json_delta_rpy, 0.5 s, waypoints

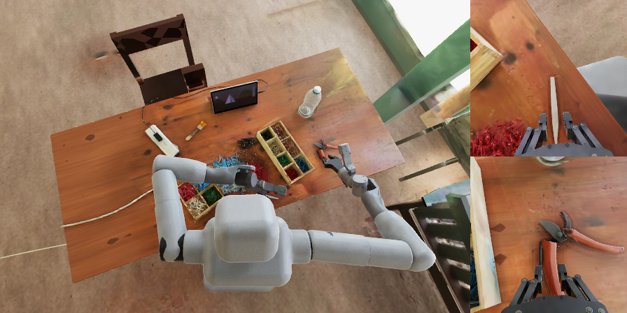R 408 -434 64, 71 21 -67, 28 -96 0, 22. L 228 -129 41, -10 -46 -88, -97 22 0, 23. Camera 17 36 1271, 31 -1 -95, -1 -100 0

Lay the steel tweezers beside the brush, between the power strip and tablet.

{"right": {"position": {"x": 0.2, "y": 0.1, "z": 0.0}, "grip": 0.31}, "left": {"position": {"x": -3.1, "y": -9.1, "z": -29.7}, "rotation": {"roll": 0.4, "pitch": 0.0, "yaw": -0.4}, "grip": 0.33}}
